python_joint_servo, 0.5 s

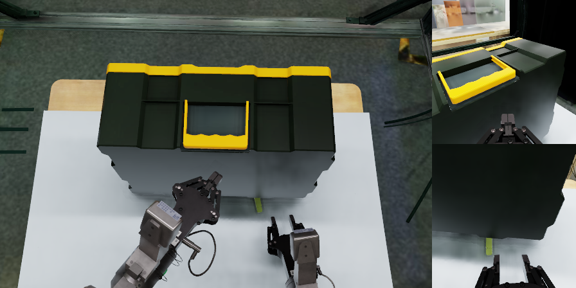R joints -39 10 -13 -105 1 2 -11, 327 -168 51, 88 10 -47, 11 -99 0, 32. L joints 30 9 27 -126 8 12 -10, 359 -19 272, 79 -60 -11, -60 -80 1, 0. Camera 145 4 978, 36 -3 -93, -1 -100 3
right.servo_j([-0.680, 0.178, -0.232, -1.838, 0.015, 0.036, -0.190])
right.gripper.move(0.032)
left.servo_j([0.526, 0.158, 0.467, -2.200, 0.142, 0.207, -0.177])
left.gripper.move(0.000)

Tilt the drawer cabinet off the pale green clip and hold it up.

right.servo_j([-0.586, 0.152, -0.287, -1.754, -0.001, 0.048, -0.216])
right.gripper.move(0.029)
left.servo_j([0.345, 0.126, 0.483, -2.128, 0.091, 0.305, -0.163])
